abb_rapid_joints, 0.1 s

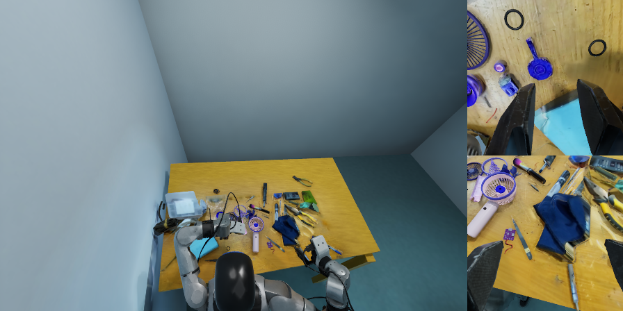R joints 38 -63 -98 -34 64 84 58, 161 -290 166, 75 29 -60, 33 -94 -4, 82. L joints -121 39 -91 -13 -61 74 -52, 248 42 62, 0 0 -100, -100 7 0, 30. Camera -51 8 990, 65 -2 -76, -4 -100 -1
T_ROB_R: MoveAbsJ [38.1,-62.5,-97.7,-34.4,63.8,84.2,57.7], vmax, fine, tool0;
T_ROB_R: g_MoveTo 82.2;
T_ROB_L: MoveAbsJ [-121.0,39.3,-91.1,-12.6,-60.7,74.0,-52.4], vmax, fine, tool0;
T_ROB_L: g_MoveTo 30.4;

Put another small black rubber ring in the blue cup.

T_ROB_L: MoveAbsJ [-118.5,37.6,-80.2,-18.3,-74.0,85.9,-39.3], vmax, fine, tool0;
T_ROB_L: g_MoveTo 30.8;
